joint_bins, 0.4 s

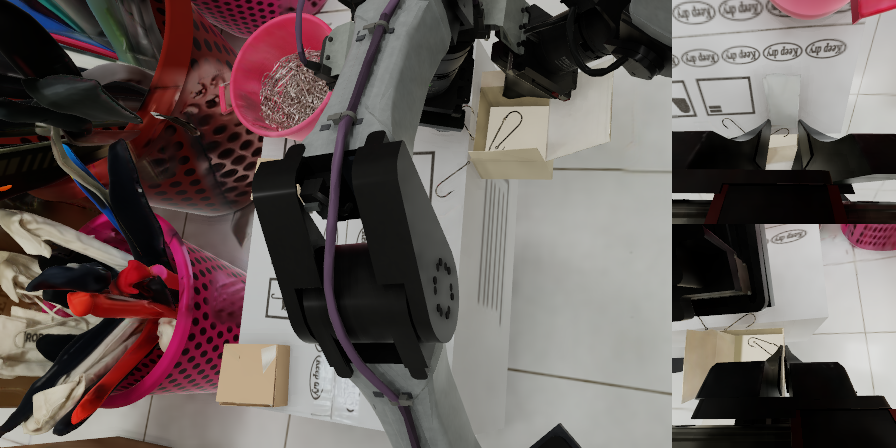R joints 6 113 30 45 -34 -15, 355 -94 -28, 59 63 -50, 67 -73 -12, 2. L joints -40 130 100 -56 -30 -81, 375 -21 21, 36 34 -87, 68 -73 -1, 42. Camera 0 5 697, 46 20 -86, -55 -70 -46

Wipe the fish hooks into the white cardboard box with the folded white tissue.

128 128 127 128 128 129 1 131 118 121 126 128 131 0
